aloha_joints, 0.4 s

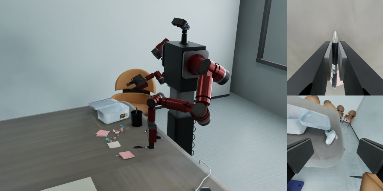R joints 51 -93 77 117 -50 -16 -155, 284 -429 139, 92 0 -38, 11 -96 27, 78. L joints -121 -54 146 -101 -45 91 146, 416 429 56, 0 0 -100, 28 96 0, 8. Camera 939 1740 890, -32 -88 -34, -94 34 0
[-2.112, -0.948, 2.543, -1.765, -0.785, 1.584, 2.542, 0.11, 0.890, -1.619, 1.341, 2.045, -0.870, -0.271, -2.699, 0.99]

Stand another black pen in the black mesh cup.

[-2.143, -1.031, 2.522, -1.677, -0.922, 1.563, 2.405, 0.00, 0.890, -1.619, 1.341, 2.045, -0.870, -0.271, -2.699, 0.99]
